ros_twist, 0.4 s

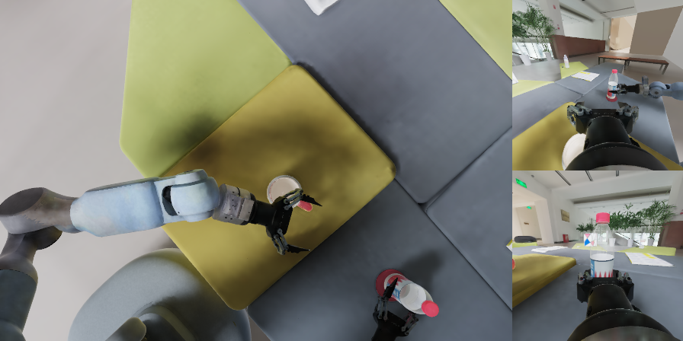R 606 -306 79, 95 27 -18, 27 -96 0, 65. L 530 -5 221, 46 -78 -42, -86 -51 0, 103. Camera 484 141 1059, 4 5 -100, 73 -68 0

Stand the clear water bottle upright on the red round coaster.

right_twist: {linear: {x: 0.001, y: 0.005, z: 0.000}, angular: {x: -0.01, y: 0.00, z: 0.01}}
right_gripper: {position: 0.024}
left_twist: {linear: {x: 0.000, y: -0.001, z: 0.000}, angular: {x: 0.00, y: 0.00, z: 0.00}}
left_gripper: {position: 0.103}
